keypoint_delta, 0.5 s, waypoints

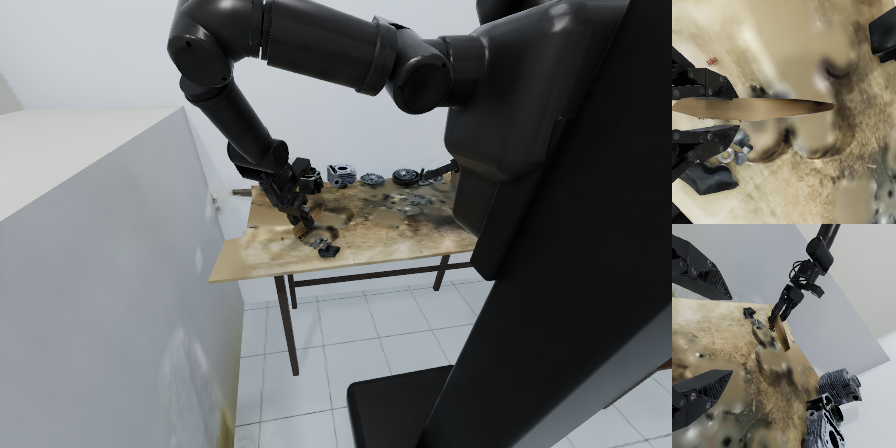R 331 369 864, -93 33 -17, 3 53 85, 84. L -108 488 718, 18 90 39, 91 -1 -41, 30. Camera 555, 0 55 83, 100 0 0

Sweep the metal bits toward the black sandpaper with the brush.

R500499500499499496500504504 L384509525468500520481499494
